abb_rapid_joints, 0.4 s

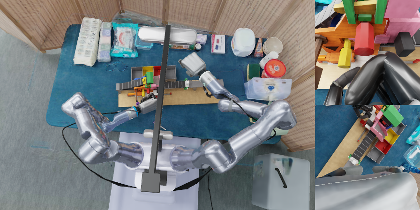R joints 53 -45 29 -121 -43 34 -46, 430 -104 291, 6 28 -96, 69 68 24, 20, tips -10 101 115, -23 126 133, -28 81 85, -45 82 78, -63 85 73. L joints -47 -93 10 -96 83 65 103, 342 74 71, 70 10 -70, 14 -99 0, 22, tips -5 93 118, 14 117 145, 16 84 79, 34 89 74, 51 87 66. Camera -70 -10 1304, 29 3 -96, 9 -100 0
T_ROB_R: MoveAbsJ [52.7,-44.8,28.6,-121.5,-42.7,33.6,-45.9], vmax, fine, tool0;
T_ROB_R: g_MoveTo 19.6;
T_ROB_R: Set_thumb [-10.5,100.9,114.9];
T_ROB_R: Set_index [-23.3,125.7,133.4];
T_ROB_R: Set_middle [-28.1,81.5,85.1];
T_ROB_R: Set_ring [-45.1,82.5,77.7];
T_ROB_R: Set_little [-63.1,85.3,72.6];
T_ROB_L: MoveAbsJ [-46.9,-92.9,10.3,-95.5,83.0,64.6,103.4], vmax, fine, tool0;
T_ROB_L: g_MoveTo 21.7;
T_ROB_L: Set_thumb [-4.9,92.9,118.4];
T_ROB_L: Set_index [14.4,117.4,145.4];
T_ROB_L: Set_middle [16.3,83.9,79.2];
T_ROB_L: Set_ring [34.1,89.5,73.7];
T_ROB_L: Set_little [51.4,87.5,66.3];

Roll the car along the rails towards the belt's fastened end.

T_ROB_R: g_MoveTo 25.4;
T_ROB_R: Set_thumb [-10.4,101.1,114.5];
T_ROB_R: Set_index [-23.3,125.4,133.3];
T_ROB_L: MoveAbsJ [-45.8,-91.7,11.5,-95.3,84.7,65.6,102.2], vmax, fine, tool0;
T_ROB_L: g_MoveTo 19.3;
T_ROB_L: Set_thumb [-4.8,92.6,119.0];
T_ROB_L: Set_index [14.4,117.8,145.5];
T_ROB_L: Set_middle [16.2,84.0,79.2];
